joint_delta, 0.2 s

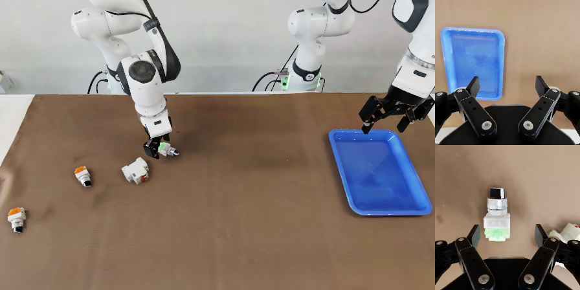R joints 16 3 9 -138 0 142 -42, 445 -195 38, -1 1 -100, 92 -38 -1, 78. L joints -1 3 -4 -95 -1 103 -5, 602 396 321, 7 -2 -100, 6 -100 2, 88. Camera 1052 -30 880, -59 3 -80, 3 100 2

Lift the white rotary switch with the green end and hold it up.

R498512497499487512503501
